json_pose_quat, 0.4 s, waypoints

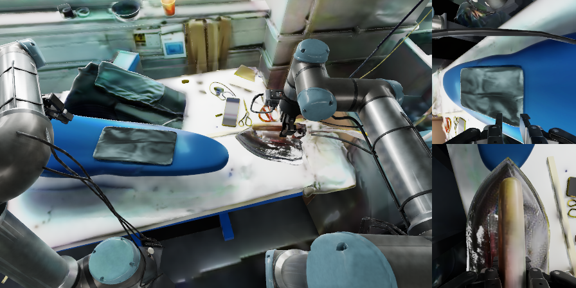R 416 -164 268, 0 0 -100, 100 3 0, 30. L 421 563 269, -2 -65 -76, 1 76 -65, 26. Camera -126 40 972, 56 2 -83, 5 -100 1
{"right": {"position": [0.416, -0.164, 0.268], "rotation": [0.002, -0.697, -0.717, 0.000], "gripper": 0.030}, "left": {"position": [0.421, 0.563, 0.269], "rotation": [0.009, -0.008, -0.939, 0.344], "gripper": 0.026}}

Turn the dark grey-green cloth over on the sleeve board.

{"right": {"gripper": 0.000}, "left": {"position": [0.422, 0.567, 0.290], "rotation": [0.007, -0.009, -0.953, 0.303]}}
